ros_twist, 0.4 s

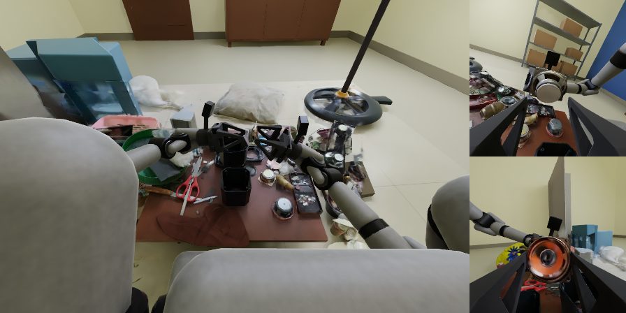R 492 -15 235, 15 91 37, 99 -15 -4, 64. L 500 41 227, -11 -98 16, -93 15 33, 60. Base. Camera 66 62 578, 70 0 -72, 0 -100 1

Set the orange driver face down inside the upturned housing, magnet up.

right_twist: {linear: {x: 0.000, y: 0.000, z: 0.000}, angular: {x: 0.00, y: 0.00, z: 0.00}}
right_gripper: {position: 0.045}
left_twist: {linear: {x: -0.001, y: -0.026, z: 0.003}, angular: {x: 0.00, y: 0.01, z: 0.01}}
left_gripper: {position: 0.060}
cmd_vel: {linear: {x: 0.000, y: 0.000}, angular: {z: 0.000}}
